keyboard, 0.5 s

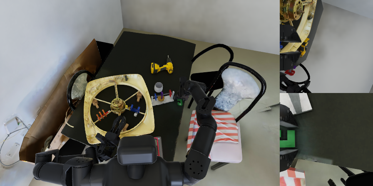R 321 1172 740, 2 96 26, 100 0 -8, 53. L -137 977 475, 37 -3 93, 87 -34 -36, 22. Camera 1185, -1 82 57, 100 2 0

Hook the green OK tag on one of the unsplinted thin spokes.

R> r1 x40 L> x1
